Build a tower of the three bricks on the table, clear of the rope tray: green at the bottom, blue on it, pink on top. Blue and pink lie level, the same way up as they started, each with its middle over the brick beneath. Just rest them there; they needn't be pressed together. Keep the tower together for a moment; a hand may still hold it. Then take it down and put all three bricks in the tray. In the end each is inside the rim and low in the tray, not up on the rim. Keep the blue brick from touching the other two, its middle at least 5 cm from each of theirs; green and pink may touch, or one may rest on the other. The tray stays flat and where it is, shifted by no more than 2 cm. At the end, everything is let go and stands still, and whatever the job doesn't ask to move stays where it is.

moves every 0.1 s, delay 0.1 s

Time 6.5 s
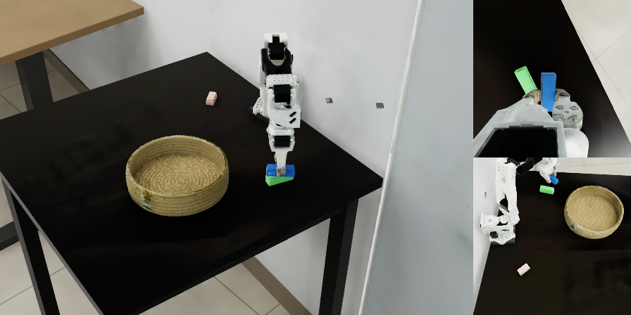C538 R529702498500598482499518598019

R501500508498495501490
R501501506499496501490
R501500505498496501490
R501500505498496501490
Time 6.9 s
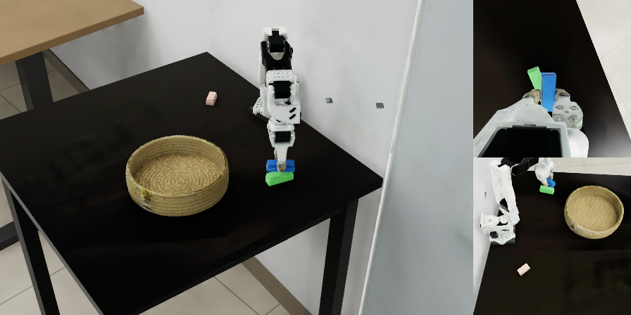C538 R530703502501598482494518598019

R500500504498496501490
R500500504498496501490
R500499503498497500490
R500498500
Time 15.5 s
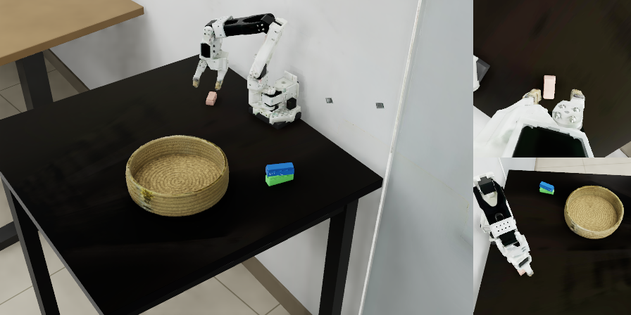C538 R492705583498600501598502483040

R504509502499506498500
R504506501499504498500
R503503500499502498500
R502502500
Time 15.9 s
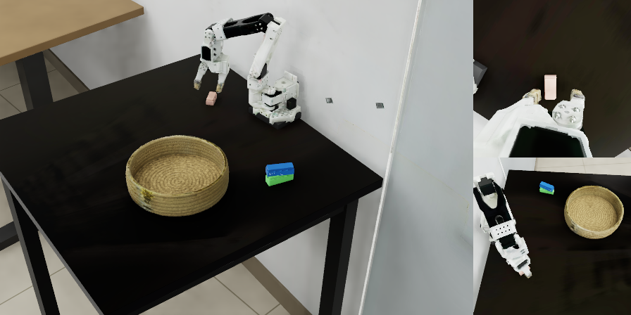C538 R493707584498600501598502478040

R503502500
R502502500
R502502500
R502502500
hold
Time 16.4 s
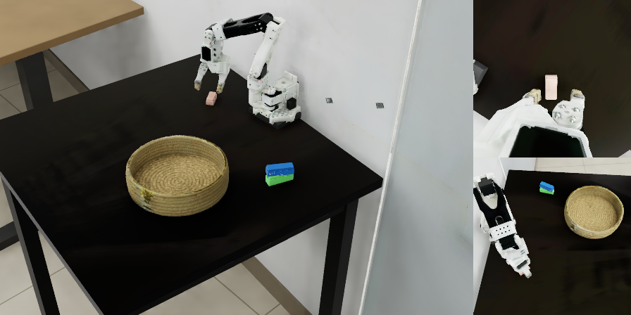C538 R493707584499600500597501478040

hold
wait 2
R499504500
R498507501
R499505500
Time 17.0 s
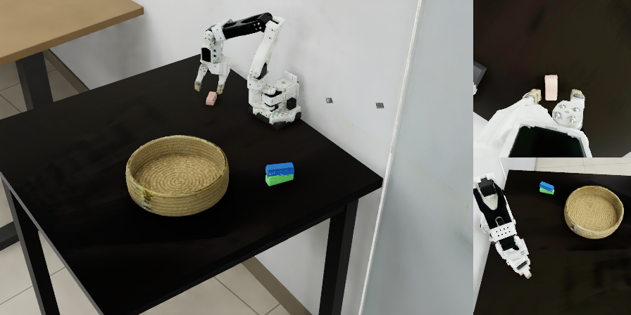C538 R493708584499600500597501477040

R500505500
R500506500
R501507499
R500507500
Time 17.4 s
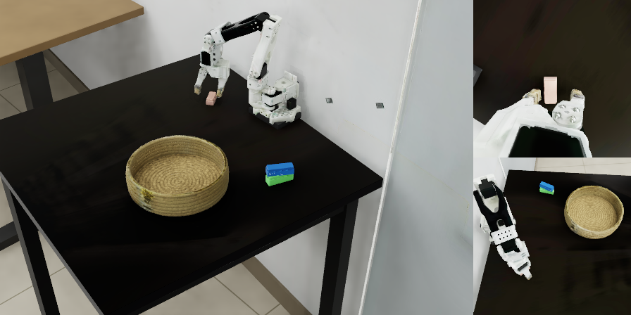C538 R493711584499600500597501477040

R500505500
R500502500500500500460
R500501500500500501460
R500500500500500501472
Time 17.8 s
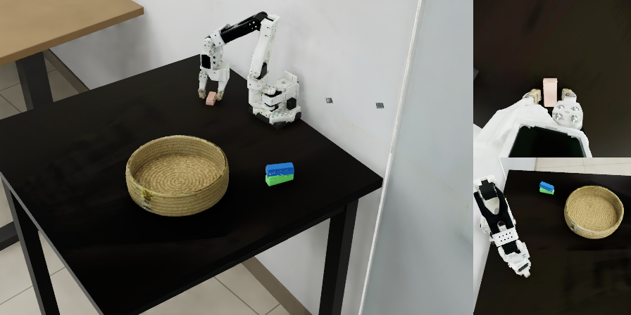C538 R493713584499600500597501477023

R500500500500500500483
R501500499500500500483
R500500500500500500483
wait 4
R500493500
R499485501501500501490
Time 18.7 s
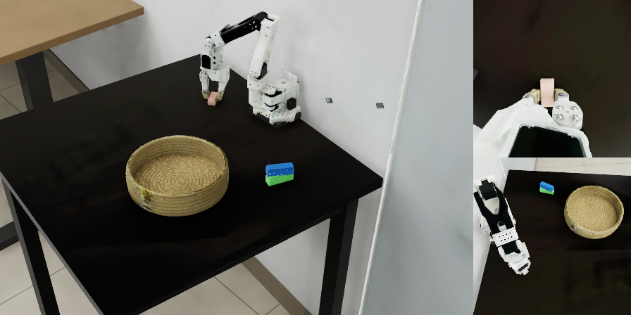C538 R493712584500600500597500477017

R495474497502493503490
R492467494502485504490
R488469487502480503490
R486473480501479503490
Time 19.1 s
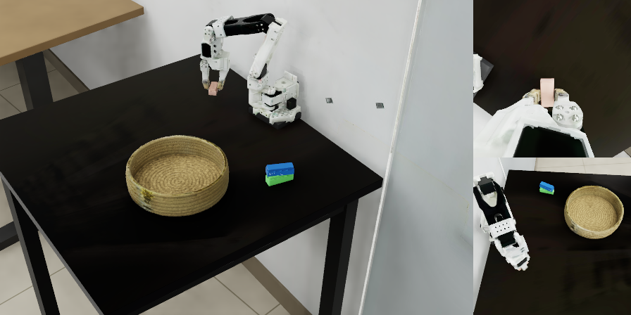C538 R493703582500600500599500486017

R487480476501480502490
R488485475500480501490
R490489474500481501490
R491492473500482501490
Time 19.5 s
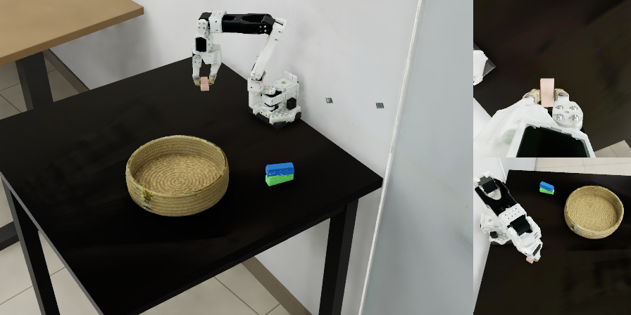C538 R488696573498600500599502512017

R493494473500483501490
R494495472500483501490
R497496471500484500490
R499496471500484500490
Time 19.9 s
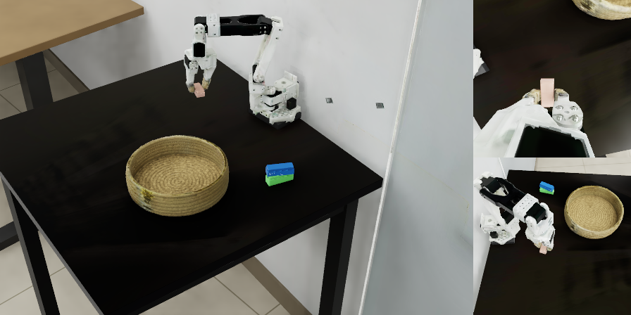C538 R485694562497600500593503536017

R501497470500484500490
R502498470500484501490
R504499470500483501490
R506499470500483500490
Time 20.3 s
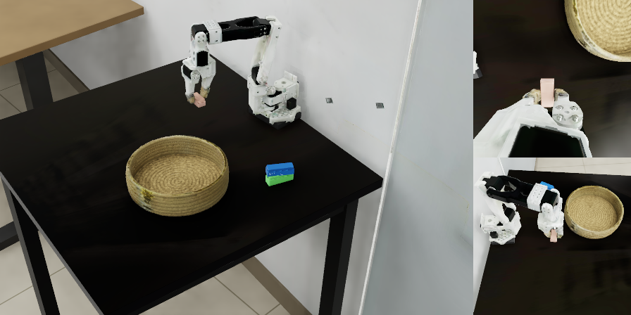C538 R485693550497600499583503556017

R508499470500484500490
R509498469499484501490
R512498470500484500490
R514499471500484500490
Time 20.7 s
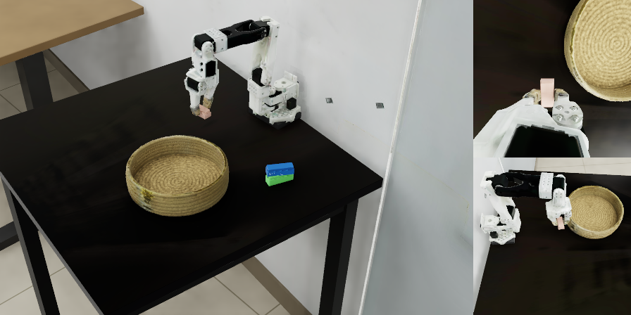C538 R488693538497600498568503573017

R517499472500484500490
R518498472500484500490
R520499474500484500490
R523499474500483500490
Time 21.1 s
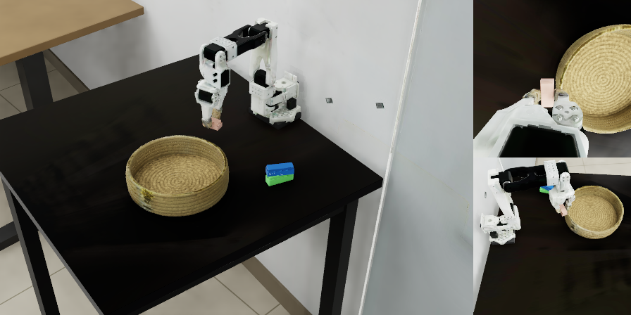C538 R495693526498600498550503587017

R525499475500483500490
R526499476500484500490
R529500478500484500490
R530501479500484500490
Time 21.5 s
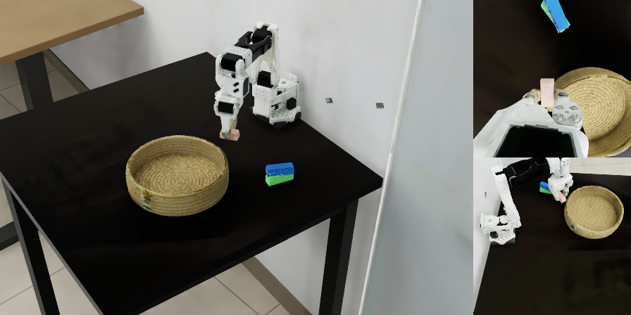C538 R505693516499600497529503596017

R532501482501484500490
R533502483501484500490
R520501490500490500490
R518502492499491500490
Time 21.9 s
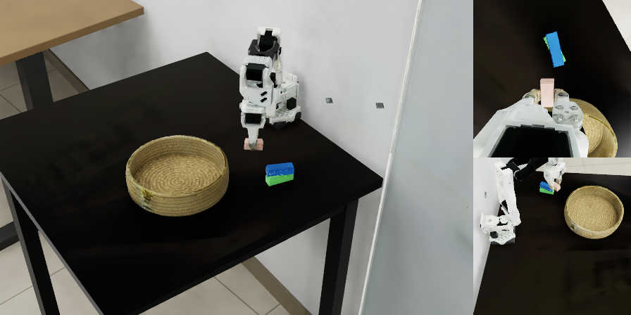C538 R517694509500600498509502600017

R522503491499490500490
R523503491499490500490
R514501493499493500490
R512504495499494500490
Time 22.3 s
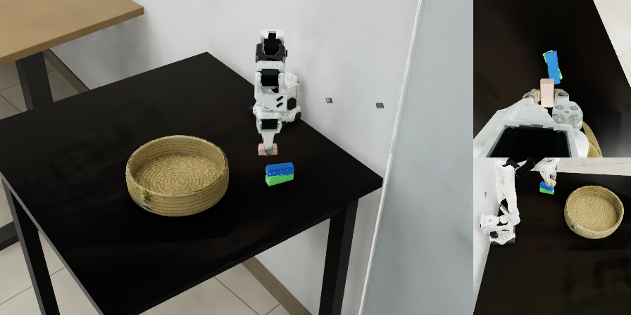C538 R524696506500600498497502600017

R511506497500494500490
R510506499501494500490
R508506500501495500490
R508505499501495500490
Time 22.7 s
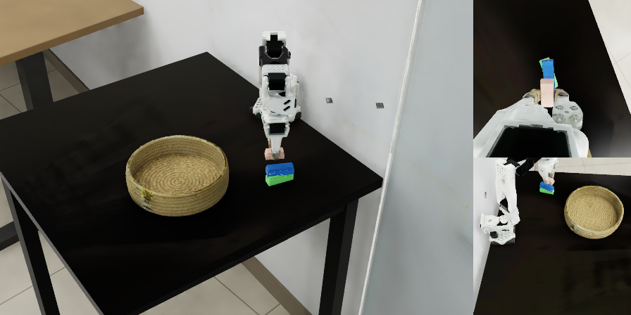C538 R527697505500600497492503600017

R508505499501495500490
R508505499501494500490
R507504499500495500490
R505503499500496500490
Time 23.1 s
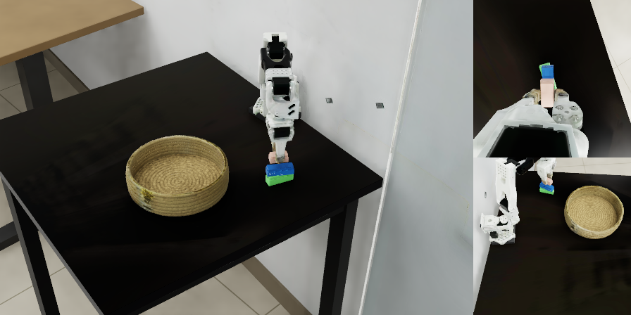C538 R529699504500600499488501599017

R503501500
R503500500
R503500500
R503500500
R503501500
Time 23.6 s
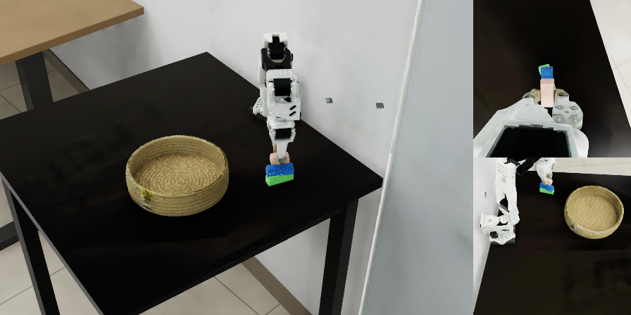C538 R530700504500600499487501599017

hold
hold
hold
hold
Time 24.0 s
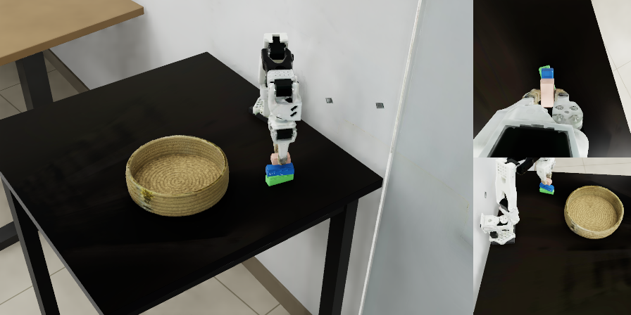C538 R530700504500600499486501599017

R500503500
R500506500
R500507501500499500490
R500508501
R500507500
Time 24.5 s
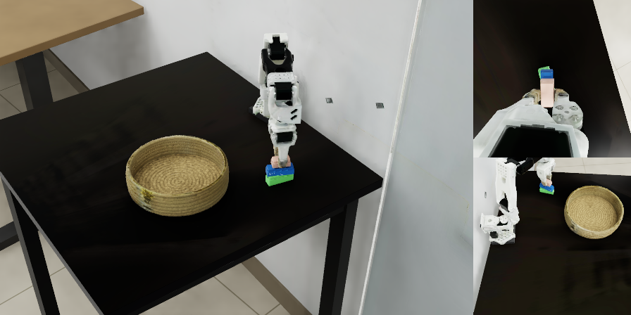C538 R530702504500600499485501599017

R499506500
R499504501
R500503501
R500503502
